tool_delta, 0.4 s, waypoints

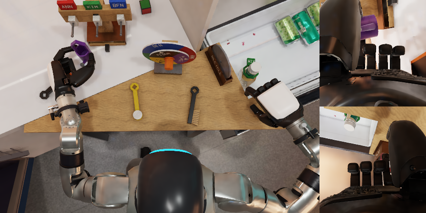R 283 800 165, -57 81 16, -48 -49 73, 36, tips -65 74 187, -70 128 192, -56 85 122, -74 95 116, -93 101 109. L -239 765 309, 48 1 88, 88 -2 -48, 41, tips -25 -64 198, -26 -127 203, -29 -83 134, -49 -87 131, -70 -93 128. Camera 878, 0 98 18, 100 0 0

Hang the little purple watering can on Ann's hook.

R500500500500500500501t500500500i500500500 L504484494501502503485t500500500
